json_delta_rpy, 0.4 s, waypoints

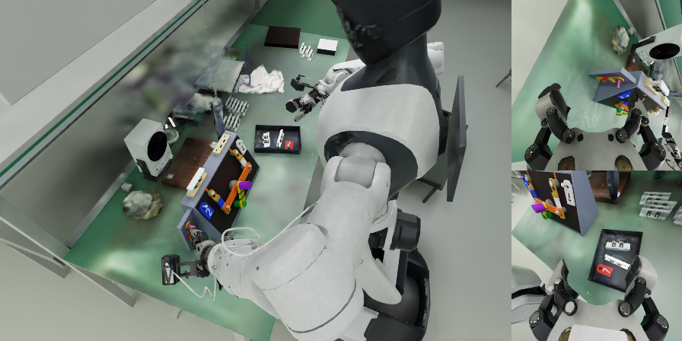R 301 -294 182, 59 62 -52, 58 -77 -26, 108. L 356 409 198, 73 -11 -67, 42 -71 57, 111. Camera 48 628 995, 26 -56 -79, -91 -41 0

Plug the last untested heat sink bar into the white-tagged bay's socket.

{"right": {"position": {"x": 2.4, "y": -0.2, "z": -2.4}, "rotation": {"roll": 2.7, "pitch": 4.9, "yaw": -3.4}}, "left": {"position": {"x": -24.3, "y": 13.9, "z": -34.0}, "rotation": {"roll": -4.6, "pitch": -0.1, "yaw": 1.2}}}
